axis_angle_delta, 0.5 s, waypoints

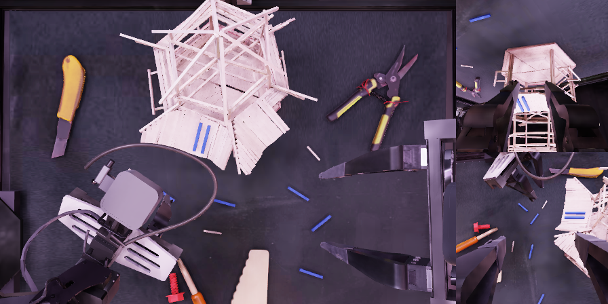R 98 -100 350, -3 85 -52, 100 -1 -7, 57. L 97 105 165, 49 -29 -82, 52 86 1, 29. Camera 146 -8 698, 2 1 -100, -1 -100 -1

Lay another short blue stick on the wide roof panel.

right position: 0.0 0.0 0.0; gripper: 5.7
left position: -5.1 6.1 -11.3; rotation: 0.29 0.38 -0.88 18.8; gripper: 3.0
